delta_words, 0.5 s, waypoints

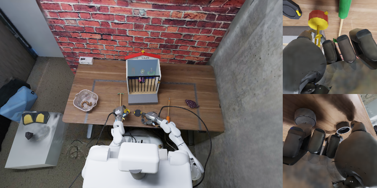R 45 1443 475, -58 81 -8, 15 0 -99, 42, tips -23 -130 249, -20 -181 249, -3 -137 150, 18 -140 143, 34 -152 127. L -103 1361 539, 39 87 32, -64 0 77, 9, tips -40 157 233, -41 173 233, -19 146 142, 0 151 132, 19 159 122. Camera 1457, 2 89 46, 100 -2 0

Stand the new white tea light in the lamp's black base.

R right 1 up 9 near 2 tipright 1 open 4m500500500 L right 0 tipaway 0 close 9t500500500i500500500r500500500
